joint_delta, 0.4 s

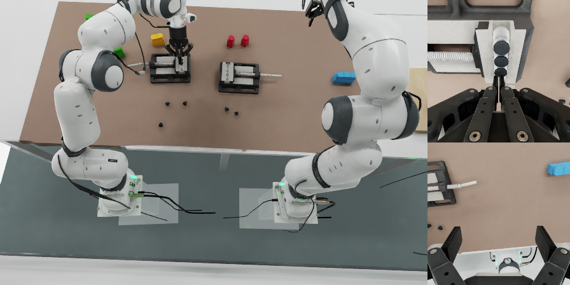R joints 0 -2 -1 -92 -1 86 7, 527 -406 353, -8 -1 -100, -12 -99 2, 88. L joints -5 38 -29 -78 4 88 -32, 537 149 84, -49 -2 -87, 6 -100 -1, 4. Camera -206 -27 1177, 31 0 -95, 4 -100 1

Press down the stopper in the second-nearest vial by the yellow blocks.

L501515503490502532505499
